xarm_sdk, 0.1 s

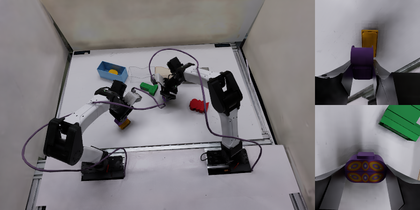R 365 -34 45, 0 59 -81, 100 0 0, 63. L 219 213 77, 18 -15 -97, -73 -69 -3, 31. Camera -191 27 936, 48 -1 -88, -5 -100 -2
right.set_servo_cartesian([365.3, -33.9, 44.8, 180.0, -36.0, 89.7])
right.set_gripper_position(637)
left.set_servo_cartesian([219.5, 213.1, 77.3, -178.4, -13.5, -47.0])
left.set_gripper_position(316)

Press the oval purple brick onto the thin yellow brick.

right.set_servo_cartesian([362.5, -38.7, 25.2, 182.2, -34.3, 88.6])
right.set_gripper_position(845)
left.set_servo_cartesian([215.7, 211.2, 75.1, -179.5, -13.0, -46.7])
left.set_gripper_position(160)
